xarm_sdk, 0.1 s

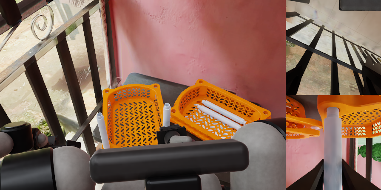R 431 -86 158, 86 7 -51, -10 99 -3, 24. L 267 302 224, -1 0 -100, -100 -1 1, 88. Camera -153 41 948, 70 -5 -72, -8 -100 -1
right.set_servo_cartesian([430.6, -85.6, 158.4, -176.7, 59.5, -171.6])
right.set_gripper_position(225)
left.set_servo_cartesian([266.7, 301.8, 224.2, 179.3, -0.1, -89.3])
left.set_gripper_position(833)

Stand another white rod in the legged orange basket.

right.set_servo_cartesian([429.5, -85.0, 155.4, -176.8, 59.2, -171.8])
right.set_gripper_position(0)
left.set_servo_cartesian([266.8, 301.7, 224.3, 179.3, -0.1, -89.3])
